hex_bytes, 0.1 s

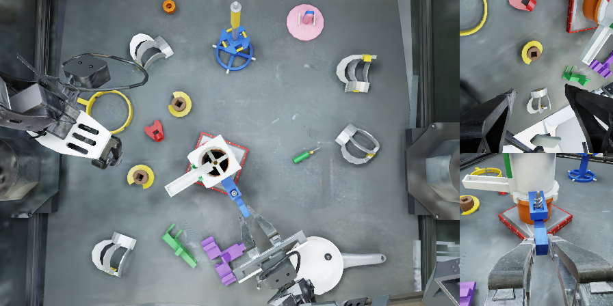R 33 648 -83, -49 25 84, 87 1 50, 13. L -216 547 31, 20 95 -22, 89 -27 -36, 55. Camera 721, 0 100 6, 100 0 0

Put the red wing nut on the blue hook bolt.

8008008007FC7F87F2FFF8A07F38507F97A86C410F
